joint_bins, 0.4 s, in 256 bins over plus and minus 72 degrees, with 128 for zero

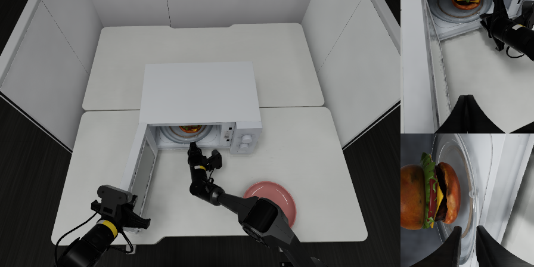R joints 51 136 -87 73 -41 39, 474 51 83, 91 14 -40, -39 -8 -92, 14. L joints -34 40 -43 17 48 -20, 220 220 282, 66 -24 -71, -33 -94 1, 0. Camera 58 17 995, 46 1 -89, -2 -100 -2

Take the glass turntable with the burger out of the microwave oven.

128 128 128 128 128 128 38 122 129 122 132 135 123 0
